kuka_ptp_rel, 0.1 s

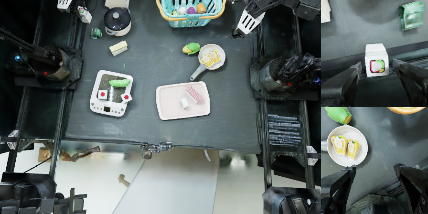R joints -35 -29 43 1 61 -1, 135 -260 153, 14 22 -97, 84 -55 0, 60. L joints 78 -8 42 -13 55 94, 257 386 63, -3 -18 -98, -99 16 0, 52. Camera -310 8 794, 20 1 -98, 5 -100 0

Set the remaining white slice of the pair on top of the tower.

R: GRIP(60.4)
L: PTP_REL {A1 -0.01, A2 -0.28, A3 -0.27, A4 0.06, A5 0.41, A6 -0.18}
L: GRIP(52.7)
